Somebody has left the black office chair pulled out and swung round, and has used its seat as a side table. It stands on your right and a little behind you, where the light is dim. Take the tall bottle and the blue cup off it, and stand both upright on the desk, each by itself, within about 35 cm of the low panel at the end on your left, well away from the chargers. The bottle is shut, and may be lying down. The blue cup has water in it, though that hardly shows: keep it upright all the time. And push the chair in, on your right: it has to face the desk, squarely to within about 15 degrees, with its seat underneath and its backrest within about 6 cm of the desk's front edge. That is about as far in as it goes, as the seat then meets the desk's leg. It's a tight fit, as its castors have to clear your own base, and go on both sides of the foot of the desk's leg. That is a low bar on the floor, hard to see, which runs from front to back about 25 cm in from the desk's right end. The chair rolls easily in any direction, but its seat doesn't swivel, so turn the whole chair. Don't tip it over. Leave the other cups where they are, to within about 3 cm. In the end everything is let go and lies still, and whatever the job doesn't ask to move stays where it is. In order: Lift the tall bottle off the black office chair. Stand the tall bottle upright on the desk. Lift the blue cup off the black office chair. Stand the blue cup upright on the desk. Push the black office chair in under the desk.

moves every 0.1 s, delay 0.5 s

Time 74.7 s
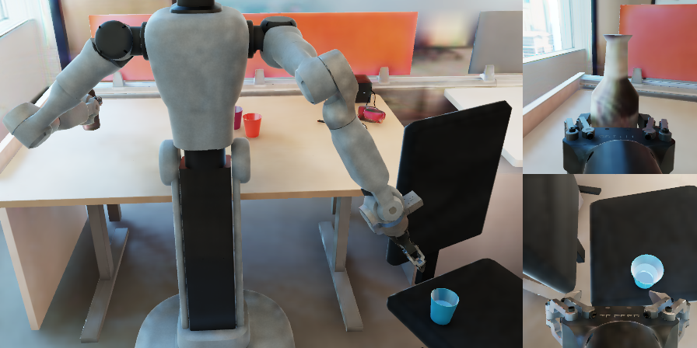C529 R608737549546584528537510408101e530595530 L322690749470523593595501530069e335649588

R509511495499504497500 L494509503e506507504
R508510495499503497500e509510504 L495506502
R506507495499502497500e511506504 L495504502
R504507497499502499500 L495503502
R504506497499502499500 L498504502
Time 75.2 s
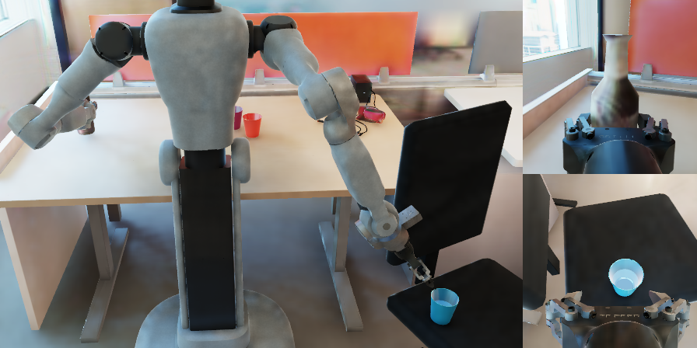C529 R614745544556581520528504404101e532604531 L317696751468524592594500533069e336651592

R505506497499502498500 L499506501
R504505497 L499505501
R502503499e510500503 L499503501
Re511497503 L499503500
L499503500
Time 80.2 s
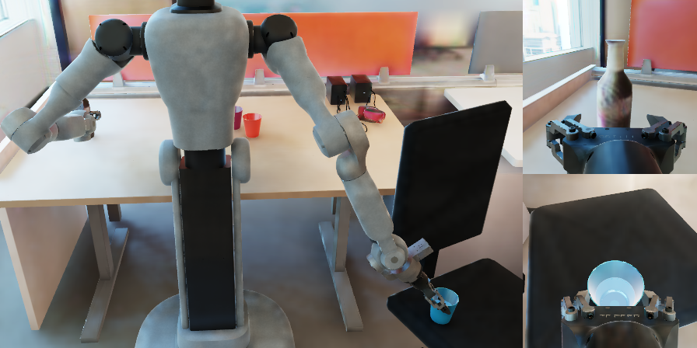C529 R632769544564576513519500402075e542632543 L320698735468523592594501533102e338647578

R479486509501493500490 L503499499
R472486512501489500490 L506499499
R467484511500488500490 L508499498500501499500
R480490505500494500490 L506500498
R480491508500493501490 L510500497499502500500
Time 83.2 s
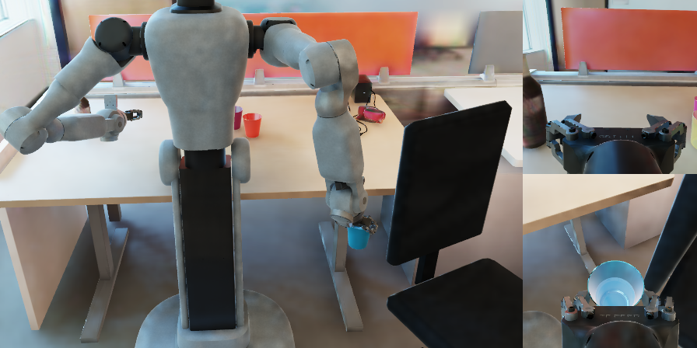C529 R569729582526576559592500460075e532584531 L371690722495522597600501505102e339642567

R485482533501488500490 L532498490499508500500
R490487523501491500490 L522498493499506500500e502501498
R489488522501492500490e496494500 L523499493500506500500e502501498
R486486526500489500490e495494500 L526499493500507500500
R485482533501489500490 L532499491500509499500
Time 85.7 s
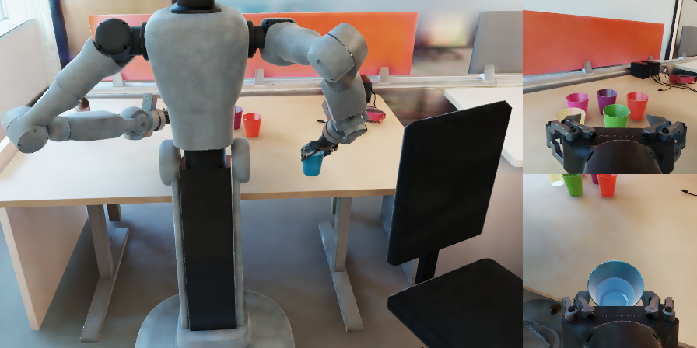C529 R535698642471577557590501543075e538584533 L438686704552522583585500447102e338646575

R488490526502493500490 L521499495500506500500
R487491525502492500490 L521499494500506500500
R484492528501491500490 L526500492500507500500
R481489534501489500490 L531498491500508499500
R486492524501492500490 L522500494500506500500
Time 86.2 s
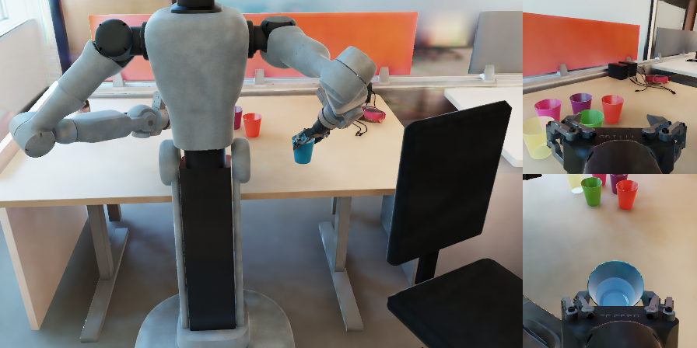C529 R529694656463577552583501556075e547597536 L451684701562521576577500437102e340651579

R486492524501492500490 L521500495500506500500
R484493527500491500490 L527500492500507500500
R481491532501489500490 L531499492500508500500
R487494522501492500490 L522500494500506500500
R487494523501492500490 L520499495500506500500
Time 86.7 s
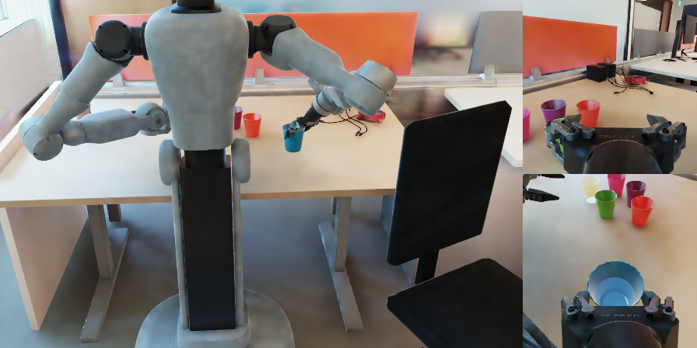C529 R522690669456576548574500568075e563607548 L464683697570521568569500428102e343656584

R484494526500491501490e536496550 L526500492499507500500
R484493529500491500490e537490555 L527499493500507500500
R491496520500493499490 L519500495500505500500
R492497516500494500490 L514501496500504500500
R492497515500495500490 L514501496500504500500
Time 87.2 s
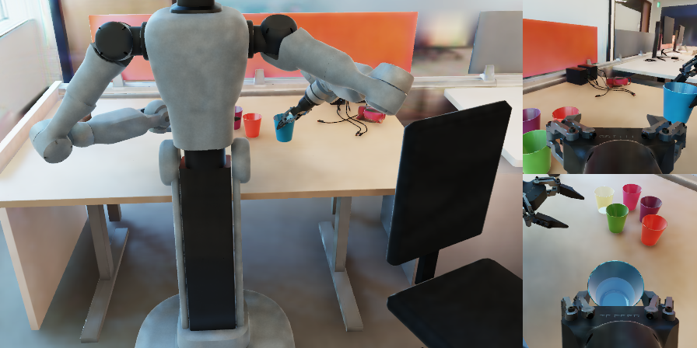C529 R514687680450576541563500578075e578613566 L476682694578520559560500420102e347661590

R493497514500496500490 L513501496500503501500
R494497511500497500490e511485526 L511501497500503501500
R495498509500497500490e509484522 L509500497
R497499506500497499490 L506501499e506504501
R498499506 L506501498499502500500
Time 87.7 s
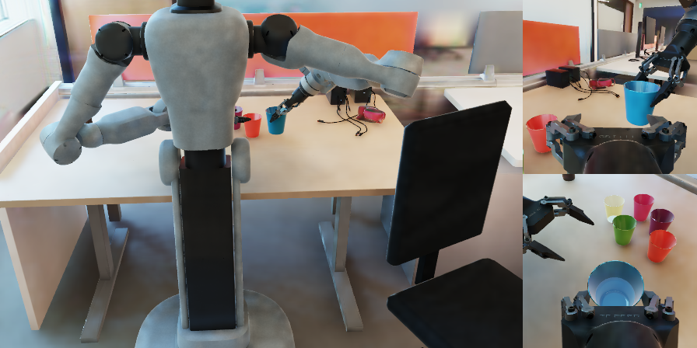C529 R508684691445576534553500585075e590610585 L486681691584520551552500415102e351665595

R497498506500498500490 L506501498
R496498506 L505501500500502500500
R497498507500498500490 L506501498
R498499504 L504501500
R500499502 L503500499
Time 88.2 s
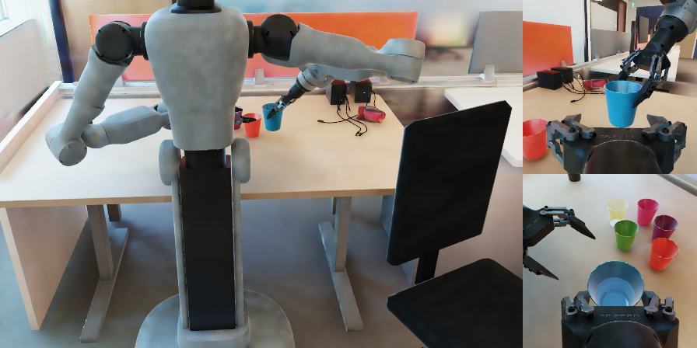C529 R505683695444576532549500587075e594605596 L491681689585520548549500413102e354667598

L501501500
hold
hold
L506503503
L512505506
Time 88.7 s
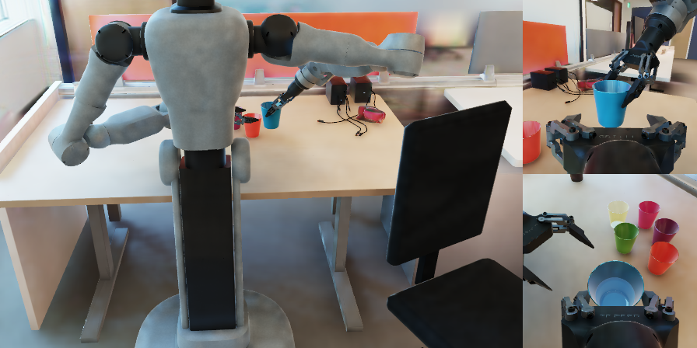C529 R504683697443576530547500588075e595603601 L493681689586520547548500412102e356669599

L522508509
L527510511
L520508508
L516508508
L516507508
L515506507
L511506506
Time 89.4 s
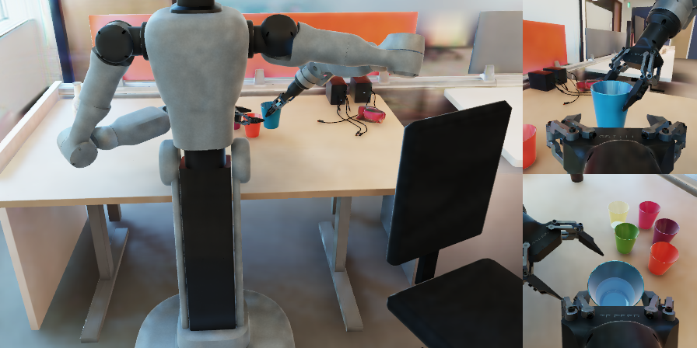C529 R504683697443576530547500588075e595603601 L501683693586520546547500412102e361672602

L509505505
L506503503
L505503502
L506502503
L507502503
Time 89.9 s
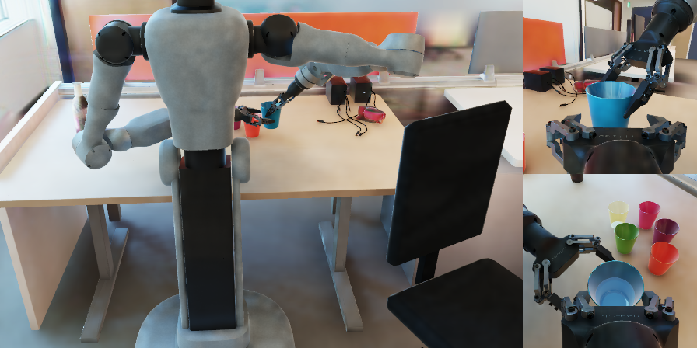C529 R504683697443576530547500588075e595603601 L508686696586520546547500412102e369676607

L507503503
L505503502
L502502502500501500460e498499508
L501501501500501500460e497499507
L499501501501500501460
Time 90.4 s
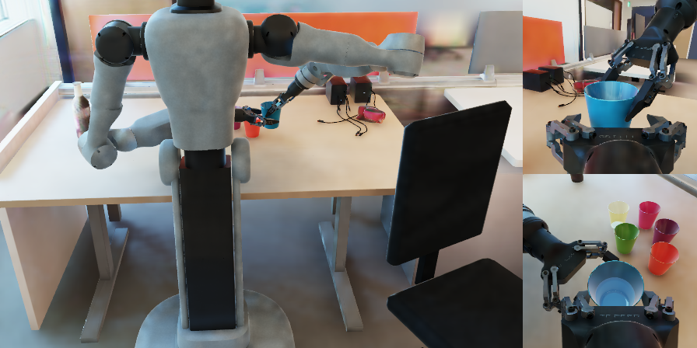C529 R504683697443576530547500588075e595603601 L511686698586520547548500412102e372677609

L500501498500500500460
L501501496500501500460
L501501496500501500460
L501501497500501500460
L501501497
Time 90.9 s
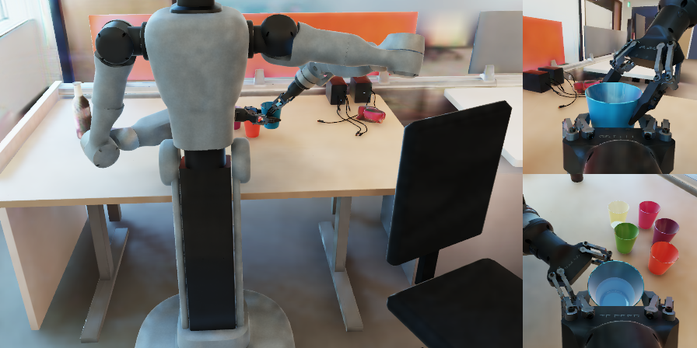C529 R505683697443576530547500588075e595603601 L512687700586520547548500412069e373677611

L501501497
L501501497
L501500498
L501500498
L501500498
L501500498
L501500498
L501500498
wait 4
R500500500501500500528
R500500500501500500528
R500500501500500500525
R502502500499500500509 L497498508
R502502499 L497498508
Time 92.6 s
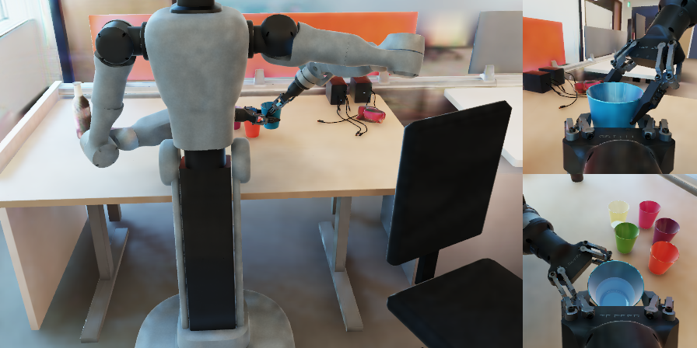C529 R504683697443576530547501588075e595603601 L512687700586520547548501412069e373677611

R501502499 L498498505
L499498503
L500499502
R503497498
R506492496
